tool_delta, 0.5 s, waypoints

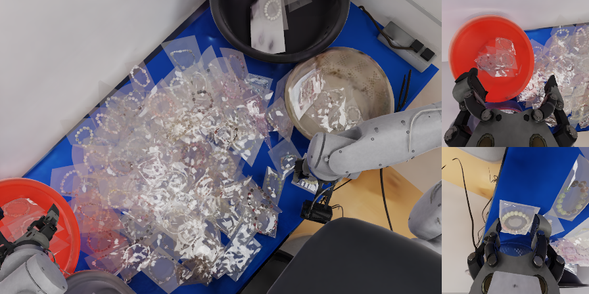R 226 1114 190, 0 100 -1, -97 0 25, 65. L -393 933 50, -38 81 44, 76 0 66, 121. Camera 1128, 0 97 23, 100 0 0

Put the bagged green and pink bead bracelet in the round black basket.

R496500499500500500480
